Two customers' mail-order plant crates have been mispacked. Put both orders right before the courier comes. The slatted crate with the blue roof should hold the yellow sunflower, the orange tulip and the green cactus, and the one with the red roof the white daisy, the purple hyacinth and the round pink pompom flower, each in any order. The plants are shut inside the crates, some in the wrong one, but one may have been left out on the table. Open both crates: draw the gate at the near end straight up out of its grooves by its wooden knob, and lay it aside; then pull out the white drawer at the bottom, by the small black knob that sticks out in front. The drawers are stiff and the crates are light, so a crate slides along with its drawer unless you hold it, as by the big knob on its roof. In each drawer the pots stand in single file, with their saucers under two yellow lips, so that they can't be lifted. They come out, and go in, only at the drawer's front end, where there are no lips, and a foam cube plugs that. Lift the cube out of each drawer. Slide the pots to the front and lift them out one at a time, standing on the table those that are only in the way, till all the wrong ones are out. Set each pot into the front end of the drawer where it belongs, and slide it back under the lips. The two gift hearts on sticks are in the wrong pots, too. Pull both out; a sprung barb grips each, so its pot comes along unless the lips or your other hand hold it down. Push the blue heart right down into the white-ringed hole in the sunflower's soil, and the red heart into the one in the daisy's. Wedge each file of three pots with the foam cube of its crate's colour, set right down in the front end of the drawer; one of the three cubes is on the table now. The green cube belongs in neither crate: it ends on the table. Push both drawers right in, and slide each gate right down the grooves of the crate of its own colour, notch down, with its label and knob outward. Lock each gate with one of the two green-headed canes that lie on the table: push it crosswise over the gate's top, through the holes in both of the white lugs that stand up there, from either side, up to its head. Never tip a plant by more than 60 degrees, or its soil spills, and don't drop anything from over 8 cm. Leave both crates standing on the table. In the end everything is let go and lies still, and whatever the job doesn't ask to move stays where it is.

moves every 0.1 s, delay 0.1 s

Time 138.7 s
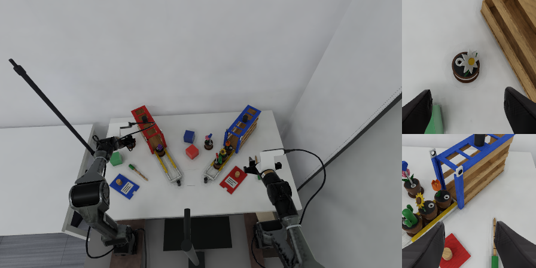C556 R550705354490556582599500512045 L393729392493581558599500513065

L500511500496499499500
L500510499496499499500
L501510499496500499500
L501510498496500499500
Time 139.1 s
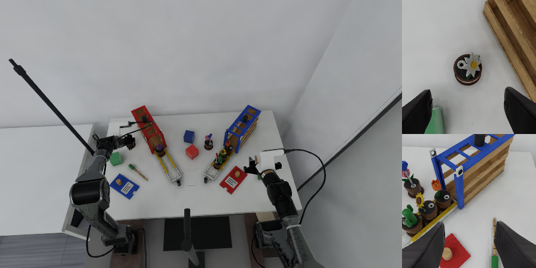C556 R550705354490556582599500512045 L393729393492582557599500514065

L501508498497500499500
L501505499
L501502500
hold
